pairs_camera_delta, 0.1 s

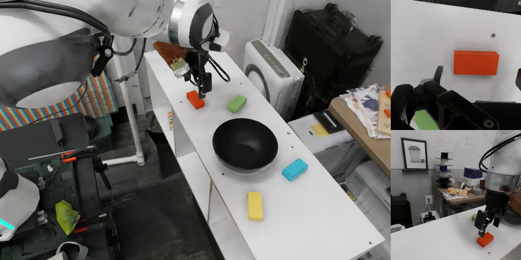R -3 -126 903, -2 64 76, -49 -68 55, 89. Camera 974, 0 -64 -77

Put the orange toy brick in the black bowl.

position x=+3 y=+11 z=+19 rotation rx=+0.5 ry=+1.2 rz=-0.7 grip=+1
